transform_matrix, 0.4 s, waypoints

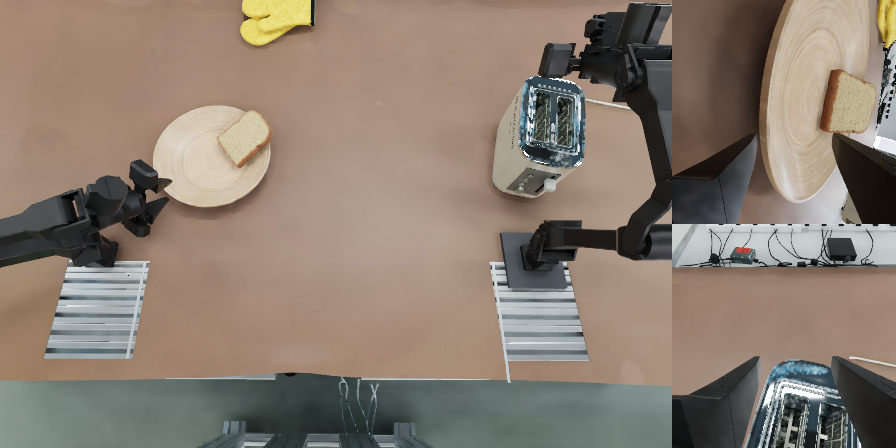R 351 -523 312, 79 0 -61, 1 -100 0, 50. L 145 373 72, 64 -46 -61, 50 -35 79, 51. Camera -274 -25 946, 36 -1 -93, 1 -100 2
right matrix: 0.608 0.007 0.794 0.351 0.005 -1.000 0.005 -0.523 0.794 0.002 -0.608 0.312; gripper: 0.050
left matrix: 0.581 0.504 0.639 0.145 0.814 -0.349 -0.464 0.373 -0.011 0.790 -0.613 0.072; gripper: 0.051

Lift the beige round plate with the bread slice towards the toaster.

right gripper: 0.035
left matrix: 0.581 0.496 0.645 0.168 0.814 -0.340 -0.472 0.355 -0.015 0.799 -0.602 0.050; gripper: 0.056
